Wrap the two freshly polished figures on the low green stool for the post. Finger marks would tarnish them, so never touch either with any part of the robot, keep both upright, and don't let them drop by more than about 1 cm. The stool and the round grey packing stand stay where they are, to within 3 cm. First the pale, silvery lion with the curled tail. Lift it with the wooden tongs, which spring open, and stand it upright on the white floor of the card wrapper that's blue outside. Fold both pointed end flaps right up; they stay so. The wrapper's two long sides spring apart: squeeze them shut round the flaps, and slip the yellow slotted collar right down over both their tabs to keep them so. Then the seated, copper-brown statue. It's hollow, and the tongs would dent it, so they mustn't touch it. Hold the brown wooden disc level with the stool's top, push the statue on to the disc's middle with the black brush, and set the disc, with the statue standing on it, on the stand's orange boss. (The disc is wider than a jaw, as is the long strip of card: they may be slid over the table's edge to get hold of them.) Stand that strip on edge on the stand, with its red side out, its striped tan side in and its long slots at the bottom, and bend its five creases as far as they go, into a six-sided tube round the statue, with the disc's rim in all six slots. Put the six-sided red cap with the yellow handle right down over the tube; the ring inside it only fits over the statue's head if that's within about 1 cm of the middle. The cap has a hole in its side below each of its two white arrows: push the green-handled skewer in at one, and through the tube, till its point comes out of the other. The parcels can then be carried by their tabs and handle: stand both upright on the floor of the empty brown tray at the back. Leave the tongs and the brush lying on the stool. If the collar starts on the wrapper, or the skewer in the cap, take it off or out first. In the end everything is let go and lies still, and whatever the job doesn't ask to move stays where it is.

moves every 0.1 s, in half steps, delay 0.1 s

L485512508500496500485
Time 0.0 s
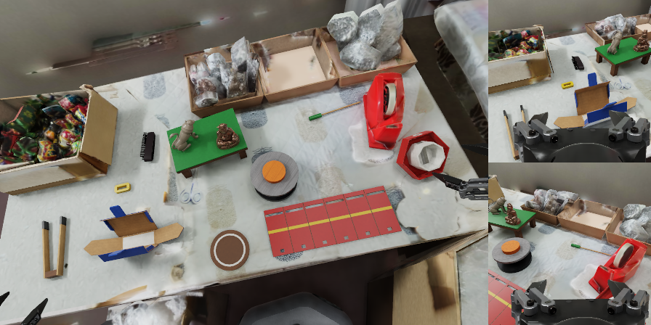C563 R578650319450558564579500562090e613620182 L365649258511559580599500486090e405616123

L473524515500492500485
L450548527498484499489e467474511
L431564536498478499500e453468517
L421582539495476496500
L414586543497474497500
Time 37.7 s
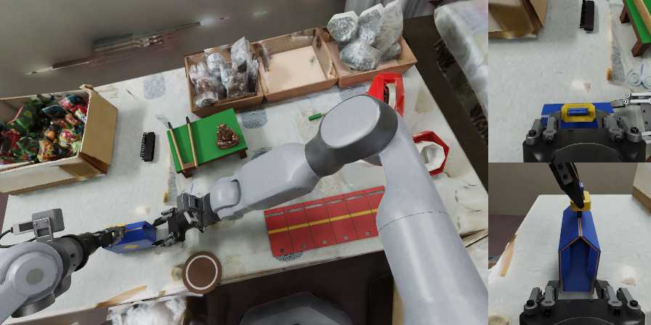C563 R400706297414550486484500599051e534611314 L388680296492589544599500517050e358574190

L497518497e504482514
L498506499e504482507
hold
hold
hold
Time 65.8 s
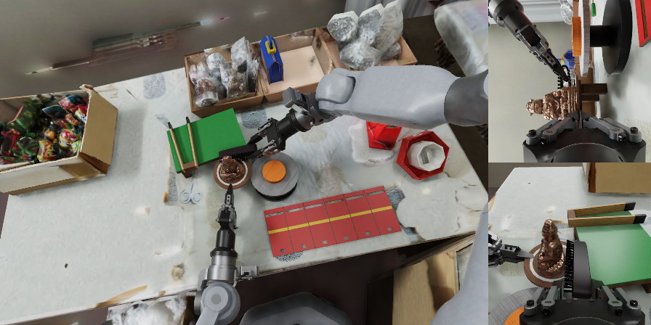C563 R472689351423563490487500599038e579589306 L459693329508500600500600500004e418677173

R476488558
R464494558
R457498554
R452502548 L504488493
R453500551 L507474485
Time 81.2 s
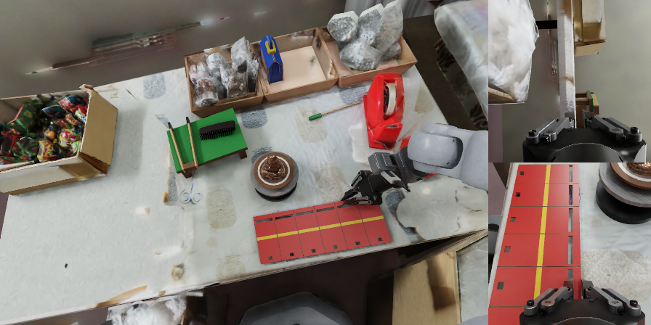C563 R535709316452587495487499599012e619590268 L424710242478501598500400500012e435633120

hold
R484498491500498500490
R468496480498496499490
R447496469
R436498468498496499490
R420498466
R409500471500500500490
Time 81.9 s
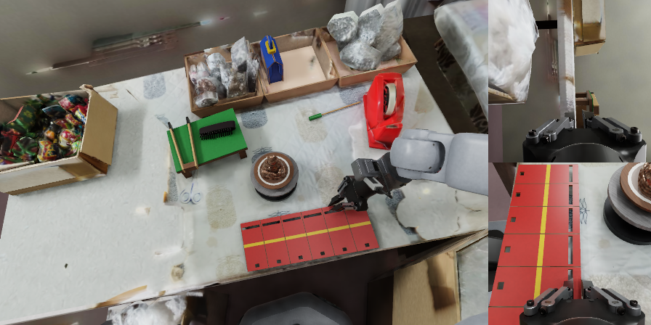C563 R524708312452587493485499599012e616588273 L424710242478501598500400500012e435633120

R402502471499502502490
R405502469
R407502470498502499490
R404500471
R405502467498504499490
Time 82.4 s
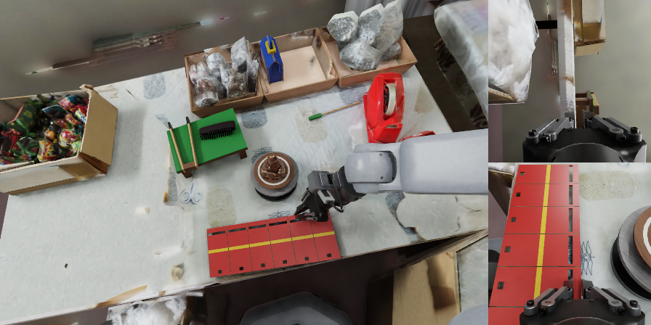C563 R500708306451587495489499599012e604587289 L424710242478501598500400500012e435633120

R408502466500508500490
R412502459500510500490
R413500457498512499490
R416500454498514499490
R416502452499518502490
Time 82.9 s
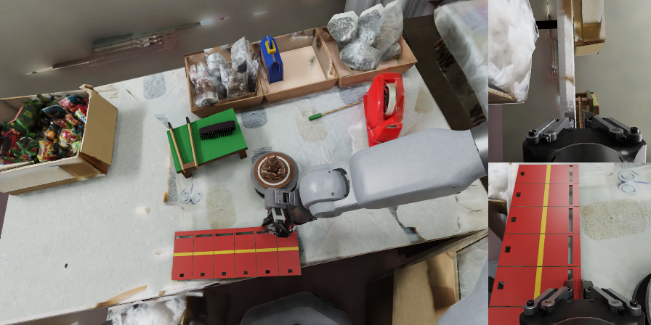C563 R477708299451587500500499600011e588592302 L424710242478501598500400500012e435633120

R420502447499520502490e416524544
R423502444498522499490e401518545
R427502443500524500490
R426502440499528502490
R428502435498528501490e382542525
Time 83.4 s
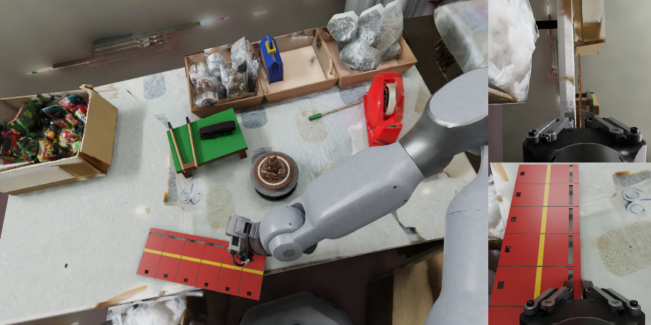C563 R458708288453587513523499597011e566601312 L424710242478501598500400500012e435633120

R427500436498528501490e369532519
R443500454500522500490
R456502464498516499490
R478502483500508500490
R492502493e479494500
